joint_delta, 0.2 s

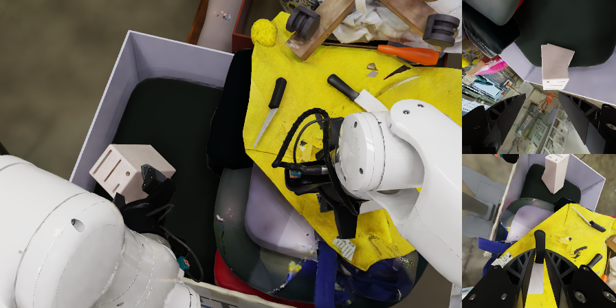R joints 13 -59 -23 -83 29 24 58, 511 -74 454, 17 21 -96, 92 31 23, 15. L joints -21 -100 78 -107 -98 48 43, 483 210 349, 73 41 -54, -68 49 -54, 70. Camera 174 -26 1258, 40 10 -91, 25 -97 0

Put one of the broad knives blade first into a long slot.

R487504540437506518409485 L392521561347626435589459
